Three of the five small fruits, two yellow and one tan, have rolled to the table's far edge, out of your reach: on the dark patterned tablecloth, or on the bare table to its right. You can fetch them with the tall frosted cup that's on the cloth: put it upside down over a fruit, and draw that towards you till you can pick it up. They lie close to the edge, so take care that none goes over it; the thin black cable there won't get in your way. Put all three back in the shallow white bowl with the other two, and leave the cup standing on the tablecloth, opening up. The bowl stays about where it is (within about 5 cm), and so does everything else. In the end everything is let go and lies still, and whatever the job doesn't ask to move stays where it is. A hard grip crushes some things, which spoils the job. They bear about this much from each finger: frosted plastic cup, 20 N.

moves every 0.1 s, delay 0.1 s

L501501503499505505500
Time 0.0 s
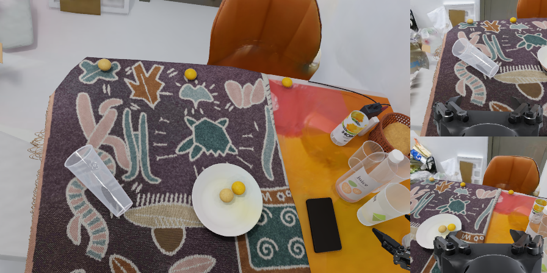C556 R628649309470557577593498538090e660582162 L495690286503561579600500496089e486614147

L502502507497509510500
L505502513496514515500
L507502516496518519500e458513527
L507502517496520520500e454513533
L507502517496520520500
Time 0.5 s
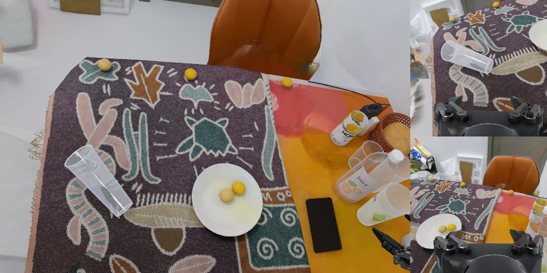C556 R628649309470557577593498538090e660582162 L496693292504570572590528468089e475620156

L508502517496520520500
L508502517495520521500
L507504516495520521500
L506505516494518521500
L503504518495518521500e512524529
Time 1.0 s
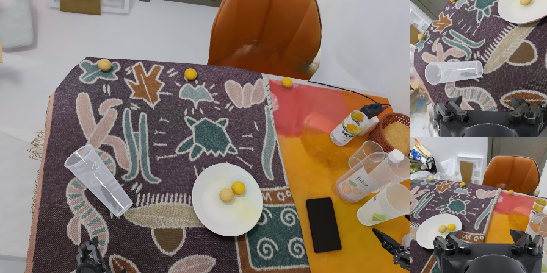C556 R628649309470557577593498538090e660582162 L498694299501577563560550438089e470628170

L507504517495519520500
L507505516495519520500
L506504517495519521500e488512541
L507505516495520520500e496512538
L508505516495520520500
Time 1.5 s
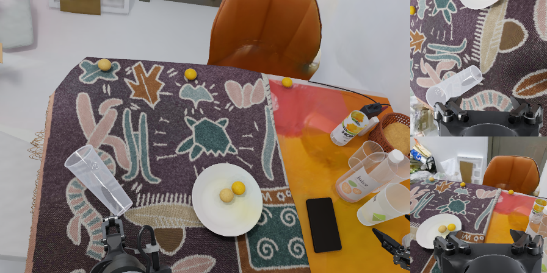C556 R628649309470557577593498538090e660582162 L500696308490583555510556418089e467637190

L505505516494519521500
L506505516494519521500e510511531
L505505517495520521500e515511524
L508507513494519520500
L505505515495519521500
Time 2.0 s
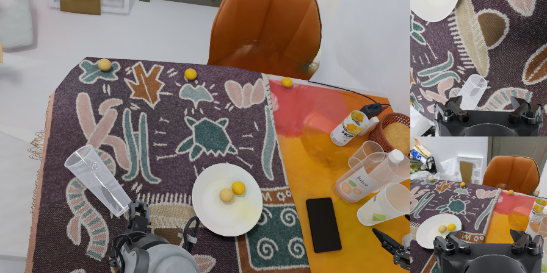C556 R628649309470557577593498538090e660582162 L502698316477583551461541417089e468641206

L506505516495519521500
L505505513495517518500
L504504512496515516500e509504516
L502503509497511512500e511505507
L503505505497507508500
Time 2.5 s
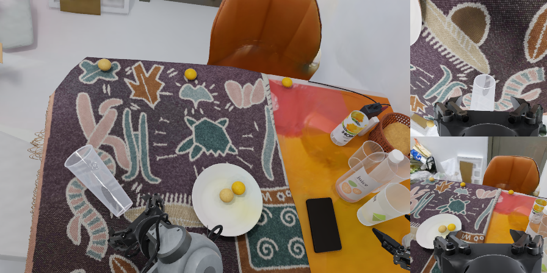C556 R628649309470557577593498538090e660582162 L504700322469579552433521429089e469642216

L500502503499503505500
hold
hold
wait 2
L497512507
L494523513
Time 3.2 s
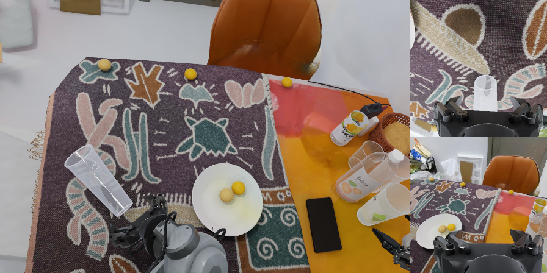C556 R628649309470557577593498538090e660582162 L503703325467578553430517431089e471643218

L489529515499500500495
L488529516499500500495
L489523514500500500493e508503503
L492518510500500500493e509503502
L495510504499499500493
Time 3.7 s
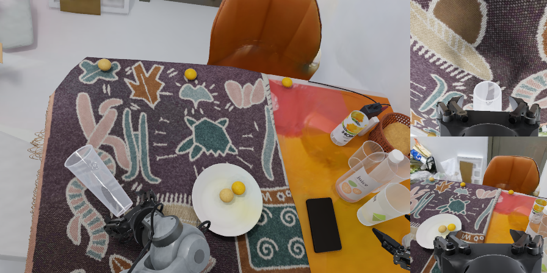C556 R628649309470557577593498538090e660582162 L500713331468579553430518431082e472643220

L497504501499499501493
L500500502500500500493
L500501501500500500493
L499501500500500500493
L499500500500500500493
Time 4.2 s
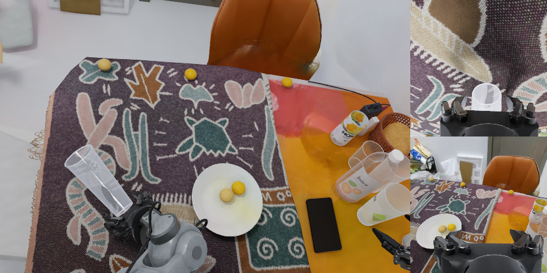C556 R628649309470557577593498538090e660582162 L499715331467579552430517430069e474643220

L500500500500500500493
L500500500500500500493
L500500500500500500493
L500500500500500500493
L500500500500500500493
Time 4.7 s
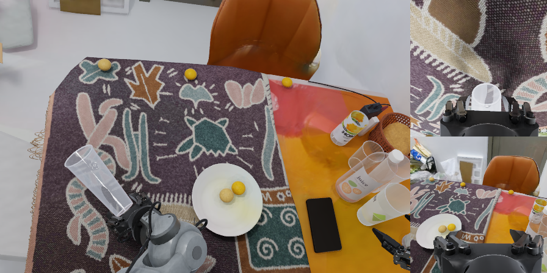C556 R628649309470557577593498538090e660582162 L499715331467579552430517430059e474643220

L500500500500500500493
L500500500500500500493
L500500500500500500495
hold
hold
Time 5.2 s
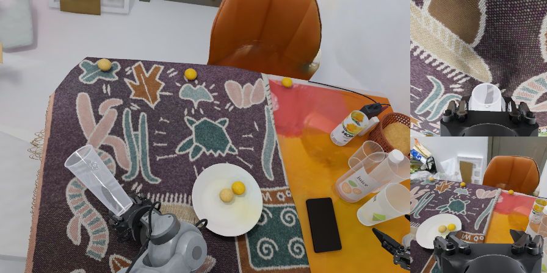C556 R628649309470557577593498538090e660582162 L499714331467579552430516430053e474643221

L500484500500500500494
L500468500500500500504
L508456516503495492500
L514454531506491485500
L517462547509486480500
L517475552509483478500
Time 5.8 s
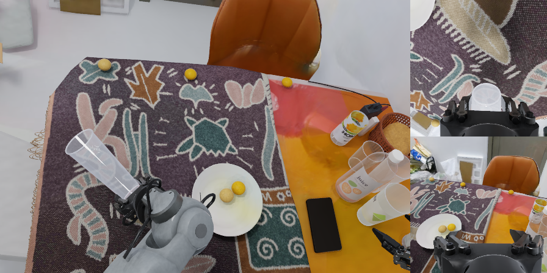C556 R628649309470557577593498538090e660582162 L503697341475580554443533425053e477644226

L514481554509483477500
L509481553509483476500
L505480552508482476500e512495531
L503478552508482477500e507492534
L498475553509483478500
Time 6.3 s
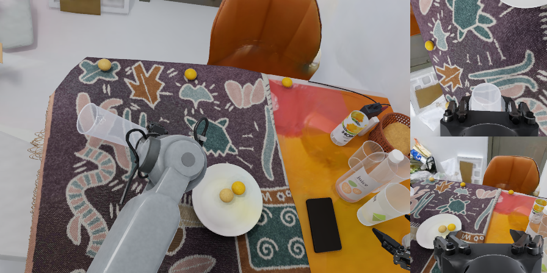C556 R628649309470557577593498538090e660582162 L508686368491577563489562422053e487643239

L498477551508483477500
L494478549508483476500e509491526
L491478548508483476500e505489526
L483479546508482478500
L486480545508482477500
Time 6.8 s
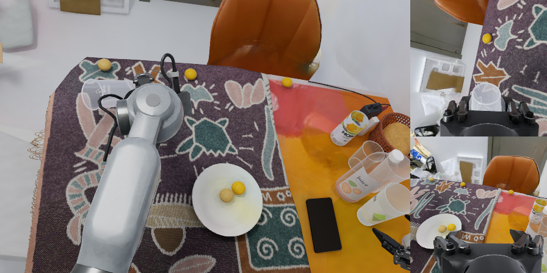C556 R628649309470557577593498538090e660582162 L504674393501567575539569438053e492639252

L484482542508483476500e510489521
L480483540508483476500e504488522
L474485538508483478500
L478487536508483476500
L477490534507483475500
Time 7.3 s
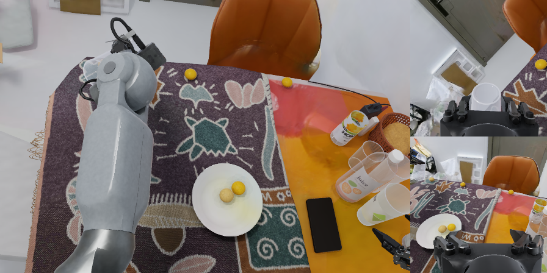C556 R628649309470557577593498538090e660582162 L493664415502550587583547471053e498633264

L473492532507483476500
L473494530508483477500
L474498527507483477500
L477502522506485480500
L479502520506487482500
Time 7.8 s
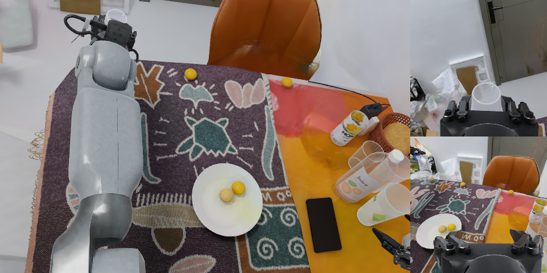C556 R628649309470557577593498538090e660582162 L480660429492536593599512504053e498626272

L485505513504491486500
L489505509502494490500
L495503504501497495500
Le494499501
Le495500499
